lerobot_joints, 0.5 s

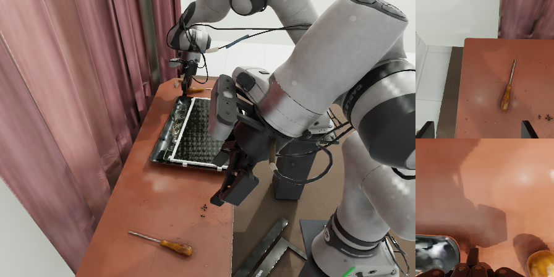R joints 7 39 -35 -118 65 131 -66, 529 -509 23, 19 33 -93, -14 -92 -36, 0. L joints 9 -64 4 -163 -1 128 12, 351 368 413, 49 2 -87, 0 -100 -3, 89. Camera 349 691 811, 4 -74 -67, -100 -5 0
{"right_j1.pos": 6.6, "right_j2.pos": 39.0, "right_j3.pos": -35.2, "right_j4.pos": -117.5, "right_j5.pos": 65.3, "right_j6.pos": 131.1, "right_j7.pos": -65.7, "right_grip.pos": 0, "left_j1.pos": 9.0, "left_j2.pos": -63.7, "left_j3.pos": 3.5, "left_j4.pos": -162.6, "left_j5.pos": -1.5, "left_j6.pos": 128.1, "left_j7.pos": 11.8, "left_grip.pos": 100}

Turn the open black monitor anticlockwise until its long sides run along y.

{"right_j1.pos": 8.2, "right_j2.pos": 38.5, "right_j3.pos": -32.6, "right_j4.pos": -116.7, "right_j5.pos": 65.8, "right_j6.pos": 132.4, "right_j7.pos": -63.0, "right_grip.pos": 0, "left_j1.pos": 9.0, "left_j2.pos": -63.7, "left_j3.pos": 3.5, "left_j4.pos": -162.6, "left_j5.pos": -1.5, "left_j6.pos": 128.1, "left_j7.pos": 11.8, "left_grip.pos": 100}
